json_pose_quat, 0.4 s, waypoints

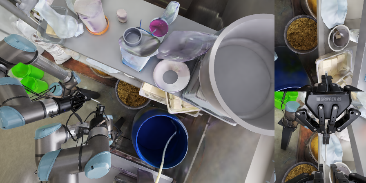R 248 -146 581, 20 58 -79, 85 29 43, 18. L 233 -62 556, 49 -18 -85, 85 29 43, 5. Camera 413 -270 1187, 6 6 -100, 70 -72 0
{"right": {"position": [0.248, -0.146, 0.581], "rotation": [0.075, -0.503, -0.801, -0.315], "gripper": 0.018}, "left": {"position": [0.233, -0.062, 0.556], "rotation": [0.261, 0.590, 0.759, 0.083], "gripper": 0.005}}

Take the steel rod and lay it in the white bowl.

{"right": {"position": [0.242, -0.138, 0.587], "rotation": [0.076, -0.501, -0.800, -0.323], "gripper": 0.017}, "left": {"rotation": [0.260, 0.590, 0.759, 0.084], "gripper": 0.000}}
